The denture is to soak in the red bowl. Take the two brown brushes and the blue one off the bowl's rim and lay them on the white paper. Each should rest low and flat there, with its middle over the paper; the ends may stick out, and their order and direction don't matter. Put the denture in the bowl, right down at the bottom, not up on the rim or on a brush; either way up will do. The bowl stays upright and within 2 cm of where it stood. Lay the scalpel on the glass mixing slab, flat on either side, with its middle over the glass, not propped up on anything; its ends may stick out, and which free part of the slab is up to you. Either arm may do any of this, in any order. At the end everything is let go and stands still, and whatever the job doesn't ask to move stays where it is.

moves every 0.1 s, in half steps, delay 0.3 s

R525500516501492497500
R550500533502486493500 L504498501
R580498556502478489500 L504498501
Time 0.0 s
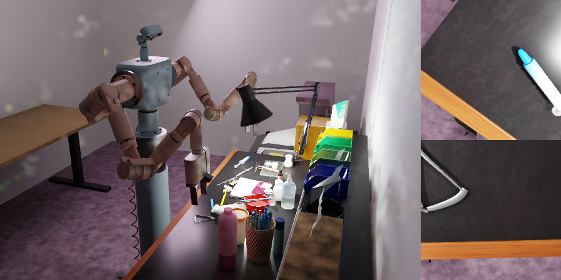C519 R489678593504600499463501407082e438645591 L559679790503600501537499407082e509647782

R603498571501472485500e540480528 L504498501
R612498579502470482495e543476531 L504498501
R611496577501468485495 L504498501
R612496581501468485495
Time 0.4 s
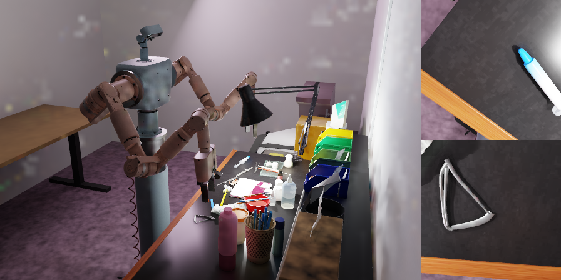C519 R501678600509600501476503403082e443643595 L558679790503600501537499407082e509647782

R614496580500468483500
R612496581498470482500
R612496581498470482500
R598498571499474485495
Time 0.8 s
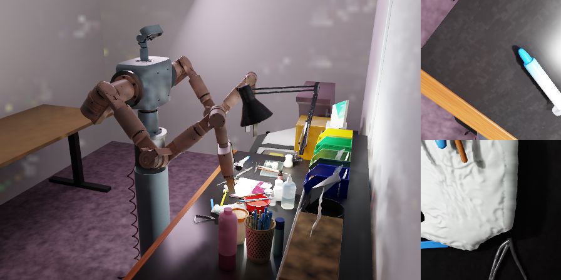C519 R525678616520598505501505400075e453638603 L559679790503600501537499407082e509647782

R581500558498480488500
R550508539499488492500
R528512524501494496500
R513514508
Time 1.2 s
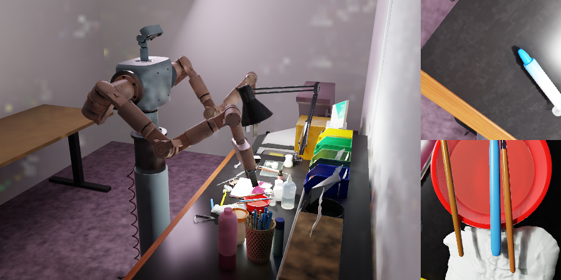C519 R546678631530595508523501403071e460632613 L559679790504600501537499407082e509647782

R505514502
R501508502
hold
hold
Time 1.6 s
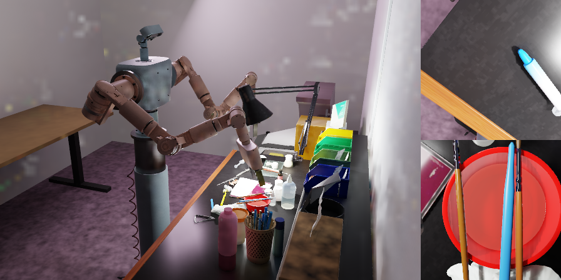C519 R552679635532594509527500404070e463630616 L559679790504600501537499407082e509647782

hold
R494510517499496498466
R487518535499492498466
R485530535500492500467
R489536529500492500476
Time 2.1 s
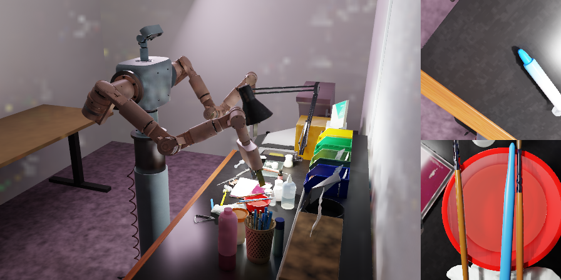C519 R552680636532594509528499404060e462631617 L559679790504600501537499407082e509647782

R494530517500496500491
R498522505
R500514500
R500510500
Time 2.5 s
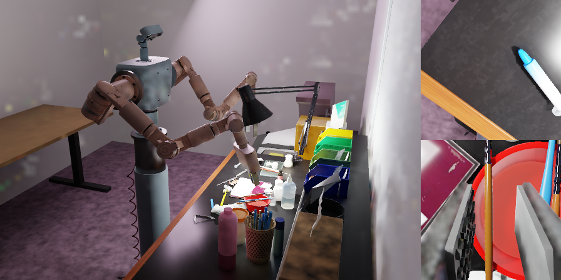C519 R550686642532594510533499406018e460635619 L559679790504600501537499407082e509647782

R500506500
hold
hold
hold
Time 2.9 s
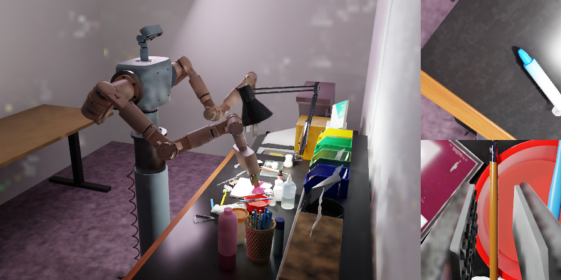C519 R550688642532594510533499406016e459636619 L559679790504600501537499407082e509647782

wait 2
R498524501
R497548499
R496546499
R498534501
R500522500
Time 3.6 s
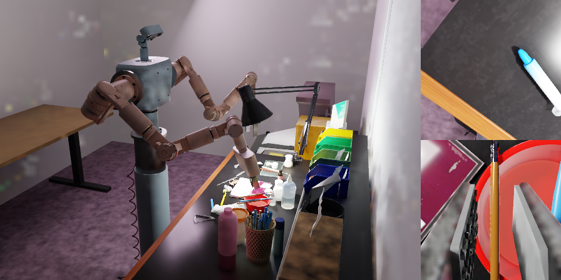C519 R550692643533594511534499406016e458638619 L559679790504600501537499407082e509647782

R500516500
R500508500
hold
hold
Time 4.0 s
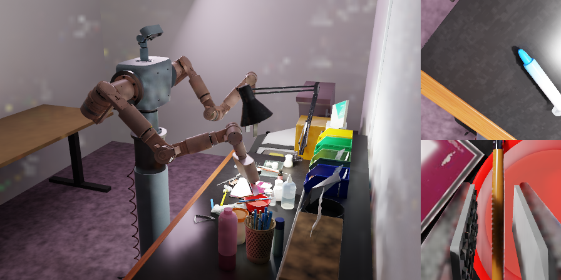C519 R549698642533594511533499406016e457640620 L559679790504600501537499407082e509647782

hold
R500500500503500501483
R500500500503500501483
R500498500500500500495
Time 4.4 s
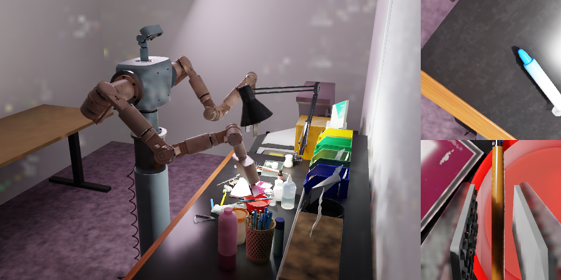C519 R549699642533594511533499406016e457641620 L559679790504600501537499407082e509647782

R500500500500500500495
R500500500500500500495
hold
hold
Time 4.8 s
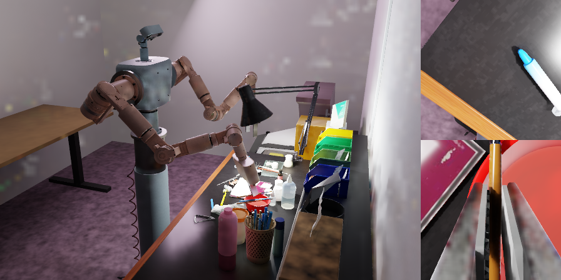C519 R549699643532594511534500406005e457640620 L559679790504600501537499407082e509647782

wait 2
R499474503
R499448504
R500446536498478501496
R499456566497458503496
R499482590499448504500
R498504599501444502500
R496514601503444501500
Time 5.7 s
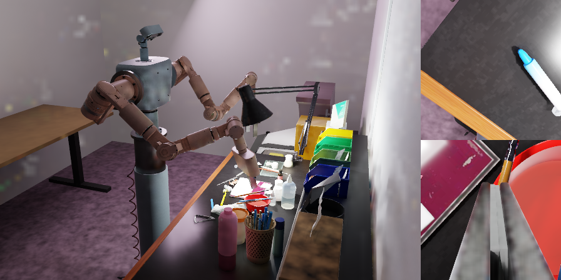C519 R548691647530595513544499410000e460636621 L559679790504600501537499407082e509647782

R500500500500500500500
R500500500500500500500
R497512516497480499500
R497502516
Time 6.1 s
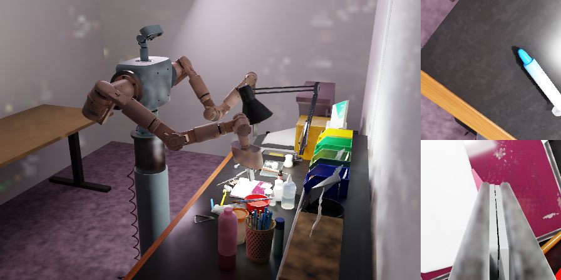C519 R548691664522595523572500430000e465630628 L559679790504600501537499407082e509647782

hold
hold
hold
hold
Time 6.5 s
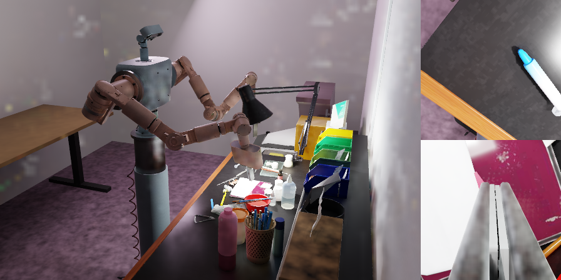C519 R548692665521595523575500434000e464630628 L559679790504600501537499407082e509647782

R493502492501512502514
R486502484499522503506
R475506473498534501500
R467508467498544501500
R463512462498546501509
R463510462497548499509
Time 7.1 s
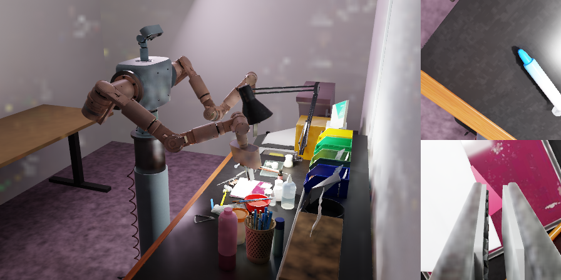C519 R546691663523595520565500424004e463633627 L559679790504600501537499407082e509647782

R464512464499546498507
R466512465501544496505
R472514470501538496505
R477516477501530497500
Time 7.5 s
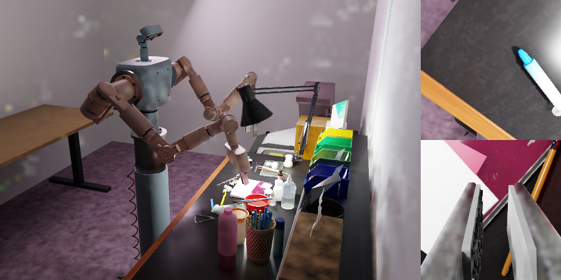C519 R539693656529595510533500406013e456643624 L559679790504600501537499407082e509647782

R486518486501520497500
R495518491499510498500
R501514496
R502510499
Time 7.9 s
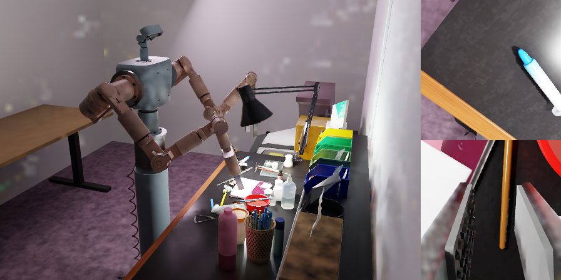C519 R534695650533594502507500400019e449650624 L559679790504600501537499407082e509647782

R500506500
R500502500
hold
hold
